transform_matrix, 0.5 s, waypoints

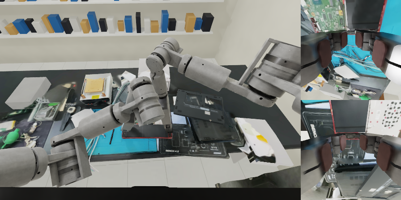R 469 -112 54, 0 -22 -98, 100 -3 1, 43. L 485 150 64, 25 27 -93, -97 10 -23, 29. Base. Camera 62 1 786, 64 0 -77, 0 -100 0
right matrix: 0.034 0.999 0.000 0.469 0.975 -0.033 -0.221 -0.112 -0.221 0.007 -0.975 0.054; gripper: 0.043
left matrix: -0.031 -0.968 0.247 0.485 -0.958 0.099 0.269 0.150 -0.285 -0.228 -0.931 0.064; gripper: 0.029
base: 0.000 0.000 0.000

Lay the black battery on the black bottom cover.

right matrix: 0.032 0.999 -0.003 0.469 0.975 -0.032 -0.219 -0.119 -0.219 0.004 -0.976 0.040
left matrix: -0.033 -0.968 0.247 0.486 -0.959 0.100 0.266 0.153 -0.283 -0.228 -0.932 0.046; gripper: 0.028
